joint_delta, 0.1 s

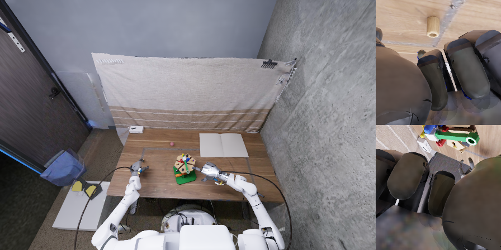R joints -59 -40 3 -129 -38 36 28, 428 -30 279, 20 50 -84, -68 -55 -49, 92, tips -25 -114 238, -28 -219 239, 4 -138 136, 28 -137 128, 36 -151 114. L joints 59 63 20 -102 -2 29 13, 598 422 88, 39 -30 -87, 70 71 7, 56, tips -61 137 223, -59 202 224, -24 140 124, -1 144 121, 16 150 113. Camera -42 73 1317, 67 -2 -74, -2 -100 1

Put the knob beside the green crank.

R478494520479479511488502t500500500i500500500m500500500r500500500l500500500 L477485506546493483488502t500500500
